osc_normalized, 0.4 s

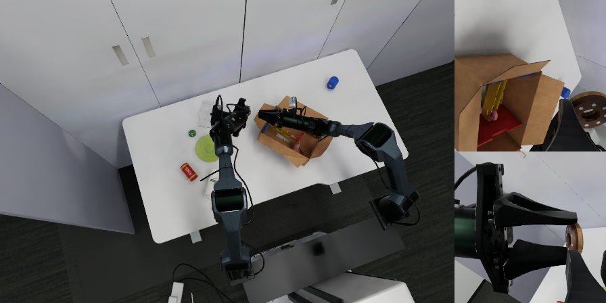R 469 38 282, 53 84 1, 58 -36 -73, 20. L 493 95 284, 42 -56 -71, 63 -38 68, 33. Camera 48 321 1455, 26 -9 -96, -32 -95 0

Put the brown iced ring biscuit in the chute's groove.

[0.000, 0.000, 0.000, 0.000, 0.000, 0.000, 0.57, 0.000, 0.000, 0.000, 0.000, 0.000, 0.000, 0.42]
